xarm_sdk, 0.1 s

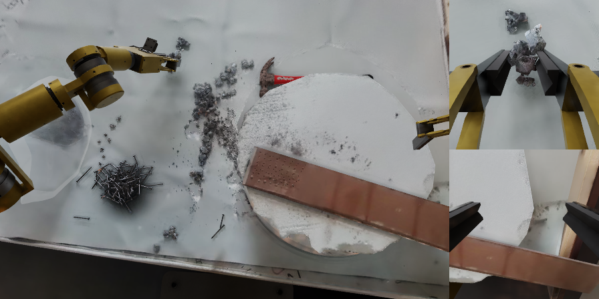R 432 -468 164, 0 1 -100, -1 -100 -1, 91. L 726 174 46, 56 -22 -80, -36 -93 0, 31. Camera 123 -70 896, 36 8 -93, 6 -100 -6
right.set_servo_cartesian([431.9, -467.6, 164.4, -179.6, -0.1, -0.7])
right.set_gripper_position(850)
left.set_servo_cartesian([726.1, 174.0, 45.7, 179.9, -37.2, -21.0])
left.set_gripper_position(293)

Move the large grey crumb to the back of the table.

right.set_servo_cartesian([431.8, -467.6, 164.1, -179.6, 0.0, -0.7])
left.set_servo_cartesian([725.8, 174.4, 44.2, 179.7, -37.2, -20.7])
left.set_gripper_position(0)
